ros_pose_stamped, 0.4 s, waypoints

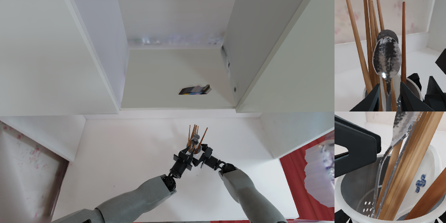R 478 -74 54, 57 82 -9, 82 -57 -1, 77. L 460 -62 124, 82 -57 -4, -57 -82 4, 25. Base. Camera 163 60 943, 54 0 -84, 0 -100 0
right_pose: {position: {x: 0.4782, y: -0.0742, z: 0.0541}, orientation: {x: -0.655, y: -0.339, z: -0.597, w: 0.316}}
right_gripper: {position: 0.0765}
left_pose: {position: {x: 0.4602, y: -0.0617, z: 0.1237}, orientation: {x: 0.691, y: -0.202, z: 0.658, w: 0.222}}
left_gripper: {position: 0.0250}
base: {forward: 0.0000, left: 0.0000, turn_left: 0.000}

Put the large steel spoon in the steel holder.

right_pose: {position: {x: 0.4780, y: -0.0743, z: 0.0538}, orientation: {x: -0.655, y: -0.339, z: -0.597, w: 0.316}}
right_gripper: {position: 0.0900}
left_pose: {position: {x: 0.4383, y: -0.0575, z: 0.1535}, orientation: {x: 0.685, y: -0.196, z: 0.663, w: 0.230}}
left_gripper: {position: 0.0253}
base: {forward: 0.0000, left: 0.0000, turn_left: 0.001}
